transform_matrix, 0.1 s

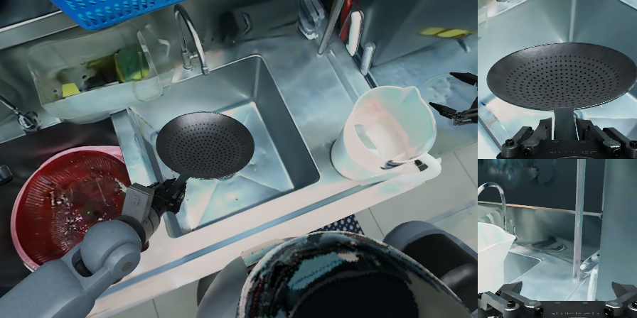R 301 -564 203, 84 47 -27, 49 -87 0, 103. L 346 110 84, 46 -42 -78, -68 -73 0, 29. Camera 111 38 882, 28 -11 -95, -37 -93 0
right matrix: 0.231 0.492 0.839 0.301 0.133 -0.871 0.474 -0.564 0.964 0.002 -0.267 0.203; gripper: 0.103
left matrix: 0.571 -0.681 0.459 0.346 -0.532 -0.732 -0.424 0.110 0.625 -0.002 -0.781 0.084; gripper: 0.029

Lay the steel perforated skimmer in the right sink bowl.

left matrix: 0.627 -0.672 0.394 0.328 -0.560 -0.741 -0.371 0.101 0.541 0.012 -0.841 0.020; gripper: 0.000
